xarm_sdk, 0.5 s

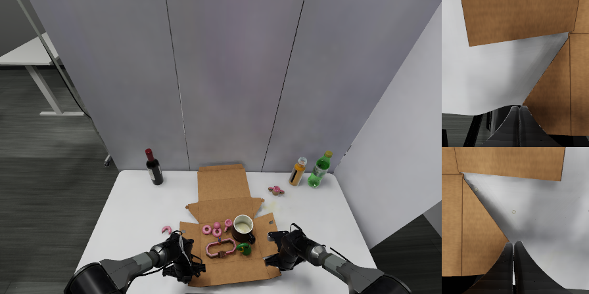R 205 -194 63, -4 0 -100, 12 -99 0, 0. L 155 156 62, -16 -2 -99, 13 -99 0, 0. Camera -46 32 945, 71 2 -71, 3 -100 1
right.set_servo_cartesian([204.8, -194.4, 63.1, -179.9, 2.6, 7.1])
right.set_gripper_position(0)
left.set_servo_cartesian([154.6, 156.3, 61.6, 179.8, 9.2, 7.2])
left.set_gripper_position(0)

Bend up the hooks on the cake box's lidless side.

right.set_servo_cartesian([205.4, -191.0, 66.3, -179.9, 2.6, 7.2])
left.set_servo_cartesian([154.7, 154.3, 62.8, 179.9, 9.9, 7.6])
